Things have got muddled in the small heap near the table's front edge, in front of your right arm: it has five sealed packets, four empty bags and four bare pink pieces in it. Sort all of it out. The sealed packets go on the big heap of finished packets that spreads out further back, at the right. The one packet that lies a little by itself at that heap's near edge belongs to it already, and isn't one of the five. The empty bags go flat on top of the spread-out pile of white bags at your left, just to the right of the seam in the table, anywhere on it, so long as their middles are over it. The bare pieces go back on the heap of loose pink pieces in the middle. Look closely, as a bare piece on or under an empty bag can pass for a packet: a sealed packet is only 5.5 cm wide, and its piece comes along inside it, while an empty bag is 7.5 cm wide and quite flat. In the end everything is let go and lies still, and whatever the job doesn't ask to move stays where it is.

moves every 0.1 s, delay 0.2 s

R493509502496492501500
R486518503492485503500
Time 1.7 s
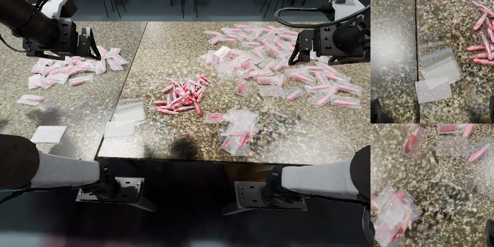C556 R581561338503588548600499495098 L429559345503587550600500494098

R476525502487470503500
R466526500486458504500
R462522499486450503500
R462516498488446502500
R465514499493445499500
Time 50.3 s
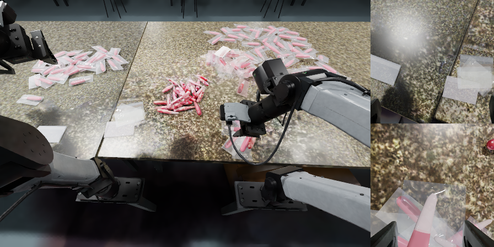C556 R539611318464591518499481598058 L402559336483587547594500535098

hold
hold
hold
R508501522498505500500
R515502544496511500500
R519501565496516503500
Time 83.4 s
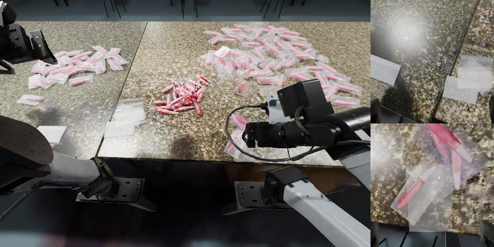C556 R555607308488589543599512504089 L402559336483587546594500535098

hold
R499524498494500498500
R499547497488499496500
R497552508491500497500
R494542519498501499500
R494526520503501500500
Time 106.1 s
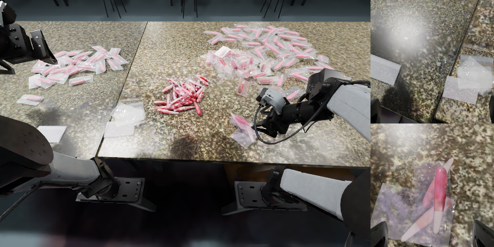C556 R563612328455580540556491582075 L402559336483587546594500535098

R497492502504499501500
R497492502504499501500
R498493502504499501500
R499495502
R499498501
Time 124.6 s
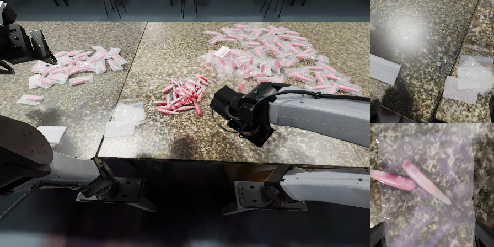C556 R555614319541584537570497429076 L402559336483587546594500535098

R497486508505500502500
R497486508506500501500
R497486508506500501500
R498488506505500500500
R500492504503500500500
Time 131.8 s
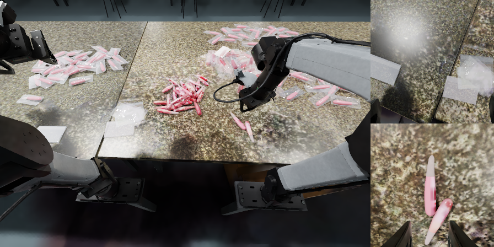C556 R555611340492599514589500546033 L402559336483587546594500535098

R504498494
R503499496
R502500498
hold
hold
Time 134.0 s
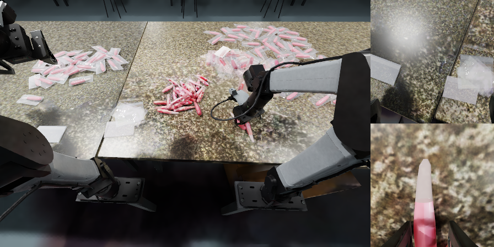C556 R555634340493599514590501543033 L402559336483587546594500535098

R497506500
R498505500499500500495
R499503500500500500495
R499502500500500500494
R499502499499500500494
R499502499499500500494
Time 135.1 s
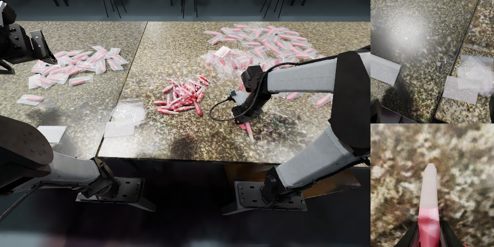C556 R555635341493599514591500542018 L402559336483587546594500535098

R500501499499500500495
R500501499499500500507
R499480510504500501500
R497459521509500501500
R497444521509500501500
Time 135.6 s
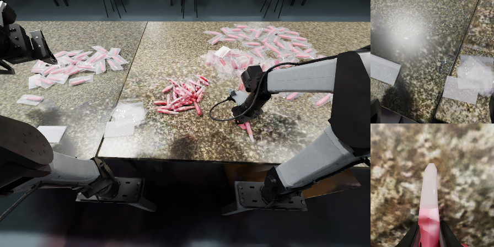C556 R555635341493599513591500542018 L402559336483587546594500535098

R497433520509500502500
R499439511507500501500
R499449507505500501500
R500462504504500501500
R500469505505500501500
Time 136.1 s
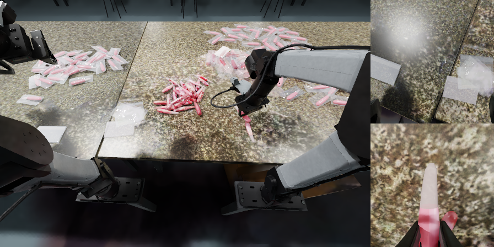C556 R555620341494599510591501542018 L402559336483587546594500535098

R499476507506500501500
R499478509507500501500
R499480510508500501500
R499481510508500501500
R499481509508500501500
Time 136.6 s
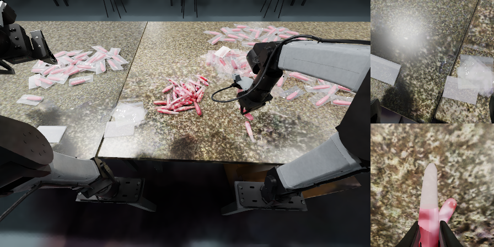C556 R555616339494600507591502542018 L402559336483587546594500535098

R499481508507500501500
R499484508506500501500
R500491505504500501500
R500497502
hold
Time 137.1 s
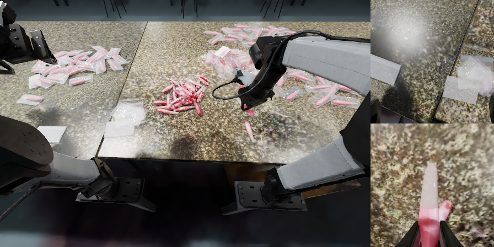C556 R554612341494599512591501542018 L402559336483587546594500535098

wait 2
R481499516500498500500
R462499532501496500500
R447503545500503501500
R444509548499511500500
R444510552500519500500
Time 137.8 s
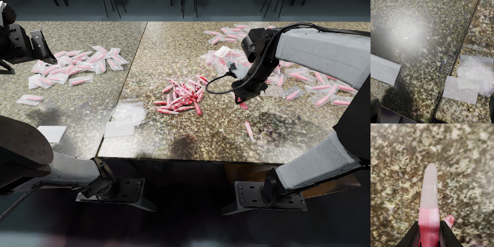C556 R546609348492598516589500546018 L402559336483587546594500535098

R445510553500523500500
R452518547498525499500
R458527541496526497500
R469537530495522496500
R477543524495518495500
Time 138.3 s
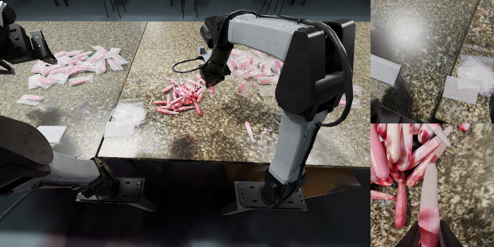C556 R519611372492598518596503527018 L402559336483587546594500535098

R487540516496513496500
R492536514498508497500
R496527510499505497500
R497521509500503497500
R499517505500501497519
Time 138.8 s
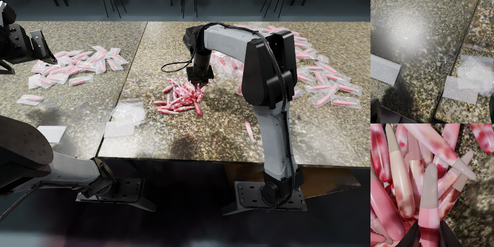C556 R512621379496599516599502513018 L402559336483587546594500535098

R500515503499501497519
R501515501499500497511
R501515500498500497500
R502516499498500496500
R502516499498500496500
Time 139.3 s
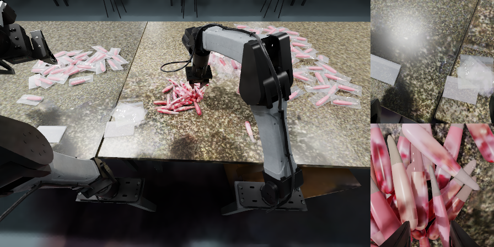C556 R511622381495598517599503512035 L402559336483587546594500535098

R501514499498500497500
R501508499
R501503500
R501502500
R501502500
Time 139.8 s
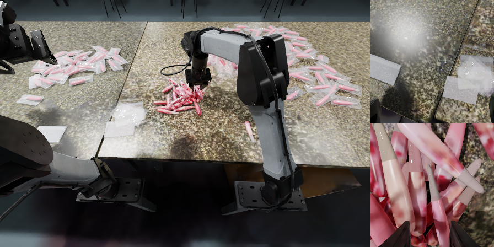C556 R512625381498599516599500512036 L402559336483587546594500535098

R501502500
R501502500
R501502500
R501502500
R501502500
R501502500
R501502500
R501502500
R501502500
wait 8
R506480494501501500500
R511459489
R529452466498502499500
R542445450498502499500
R550446446504503503500
R553457448508503505500
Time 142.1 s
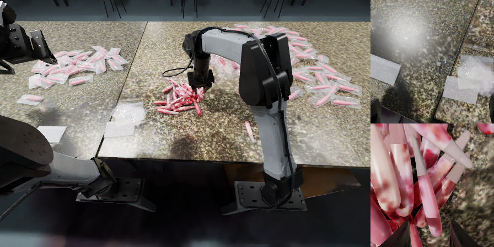C556 R519622371504600508599495510036 L402559336483587546594500535098

R553472448508502505500
R553481447506501504500
R553483447506501504500
R552483448508501504500
R547484451508499504500
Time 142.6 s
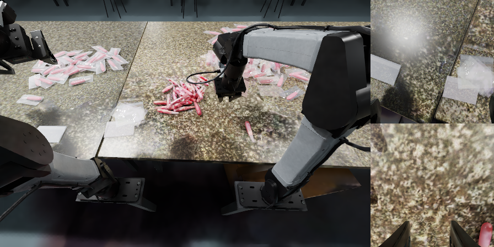C556 R543614349503599513600496502036 L402559336483587546594500535098

R543487452506497504500
R532490459504494504500
R523493463503492504500
R511494471502490504500
R504495478501490504500
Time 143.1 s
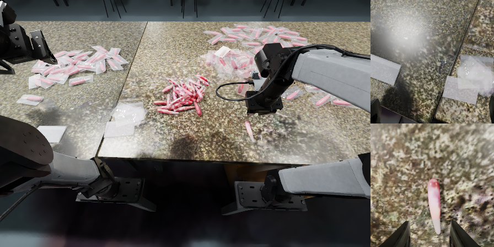C556 R562612333504598518600496497036 L402559336483587546594500535098

R497495486501491504500
R494495490502493504500
R493495492502495505500
R493494493502496505500
R494494493502497505500
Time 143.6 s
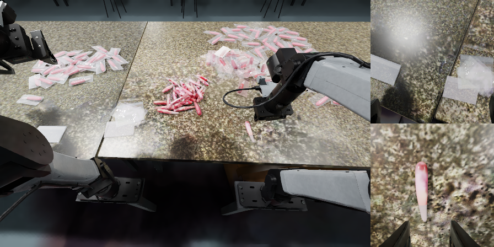C556 R566612328504598517600496504036 L402559336483587546594500535098

R494494493502497505500
R495495495502498504500
R496498497501499503500
R498500498
hold
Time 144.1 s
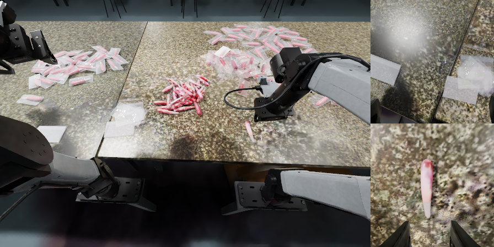C556 R564610327500598519600499506036 L402559336483587546594500535098

hold
hold
hold
R500523494495500499500
R500546487489499499500
R499554496492499499500
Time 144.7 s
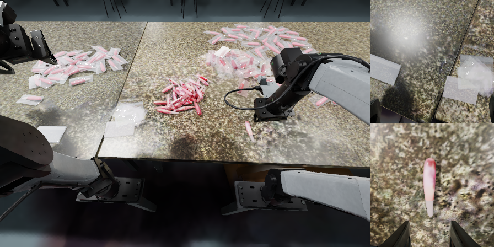C556 R564612326498598519600501506036 L402559336483587546594500535098

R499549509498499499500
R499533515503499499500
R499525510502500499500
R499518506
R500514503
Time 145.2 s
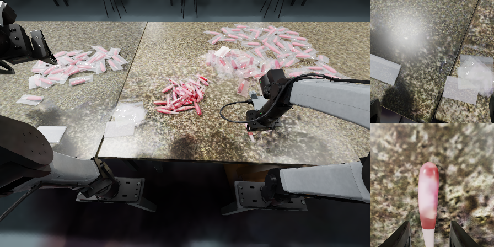C556 R564629328498599517600501506036 L402559336483587546594500535098

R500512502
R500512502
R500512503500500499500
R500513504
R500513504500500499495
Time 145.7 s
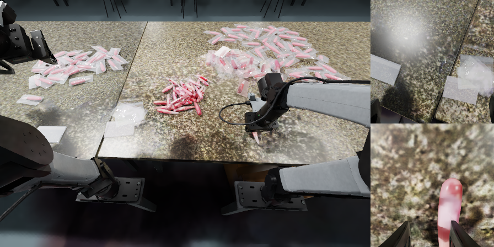C556 R564632329498598517600501506036 L402559336483587546594500535098

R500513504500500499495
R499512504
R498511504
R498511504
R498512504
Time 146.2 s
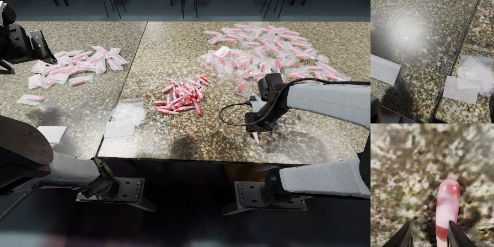C556 R564632329499598519600500506032 L402559336483587546594500535098

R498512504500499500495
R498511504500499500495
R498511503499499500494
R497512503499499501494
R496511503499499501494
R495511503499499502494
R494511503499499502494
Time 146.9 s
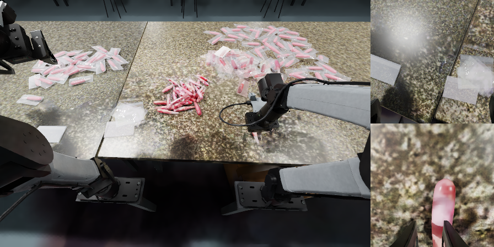C556 R565632329501598519600498506023 L402559336483587546594500535098

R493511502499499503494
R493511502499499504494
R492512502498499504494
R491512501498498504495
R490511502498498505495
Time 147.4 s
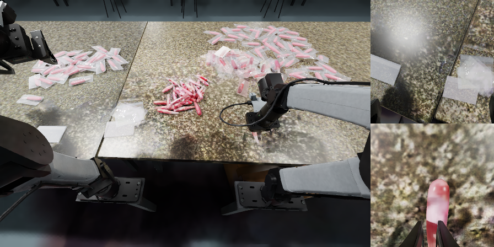C556 R566632330503598520600496505013 L402559336483587546594500535098

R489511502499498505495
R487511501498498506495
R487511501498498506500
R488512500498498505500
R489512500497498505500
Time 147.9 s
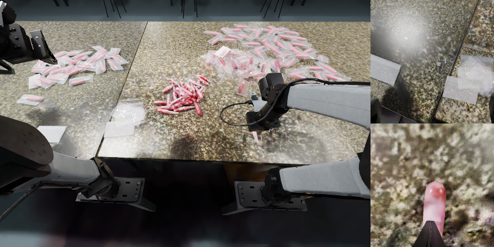C556 R567632330504598521600495505000 L402559336483587546594500535098

R489512499497498505500
R488490511503498505507
R488468524508498505500
R488455519505498505500
R492444515504498503500
R494449508503499502500
R495458506502499501500
R496471504501499500500
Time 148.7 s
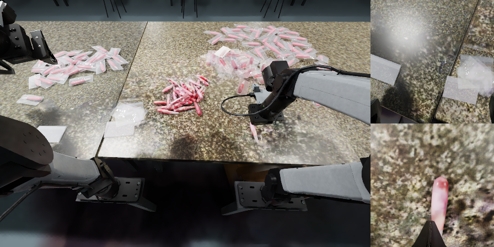C556 R565621331500598518600499506000 L402559336483587546594500535098

R497479504501499500500
R497485506
R497487509504499500500
R497489511505499500500
R497489510505499500500
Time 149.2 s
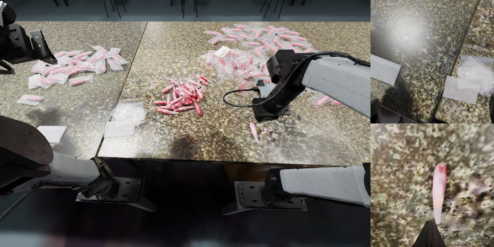C556 R565614328499599514600500506000 L402559336483587546594500535098

R497489510504499500500
R497490510504499500500
R498492508503499500500
R499496504
R499498503
hold
